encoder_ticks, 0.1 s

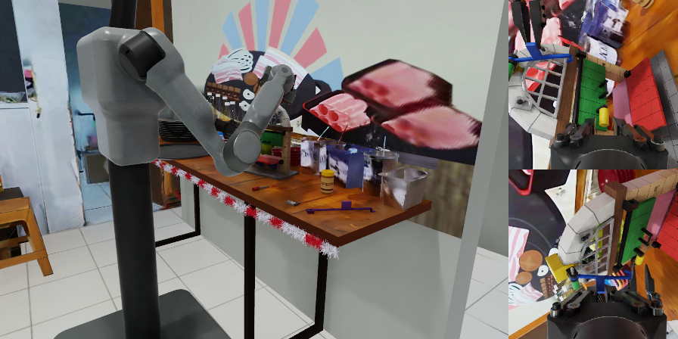R joints -28 65 14 102 160 -7 68, 558 30 283, 39 83 -40, -53 -15 -84, 13. L joints 29 -32 25 -115 14 25 11, 558 113 156, 80 -46 -39, -49 -12 -87, 28. Camera -308 -1114 399, 57 78 -25, 81 -58 1
1724,2790,2207,3211,3871,1965,2826,13,2380,1682,2338,745,2204,2334,2168,28

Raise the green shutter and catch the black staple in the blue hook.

1724,2790,2207,3211,3871,1965,2826,0,2366,1655,2345,775,2214,2330,2175,29
